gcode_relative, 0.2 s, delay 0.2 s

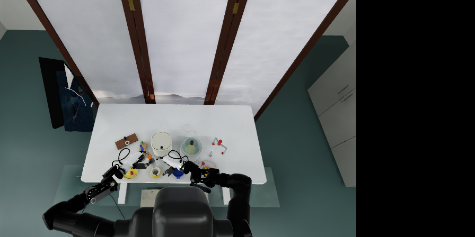R 346 84 89, -34 82 -47, 90 43 10, 86, tips -54 104 182, -49 204 190, -58 128 143, -77 133 132, -96 140 122. L 362 133 179, 3 -94 -35, 100 3 1, 17, tips 38 118 198, 41 172 209, 43 126 150, 64 130 145, 85 133 139. Camera 22 -6 1269, 49 -1 -87, 0 -100 1

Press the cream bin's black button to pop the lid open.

T1 G91 G1 X21.7 Y-0.7 Z17.4 A-3.2 B-2.1 C1.3 S90.9
T2 G91 G1 X0.0 Y0.0 Z0.0 A0.0 B0.0 C0.0 S0.0
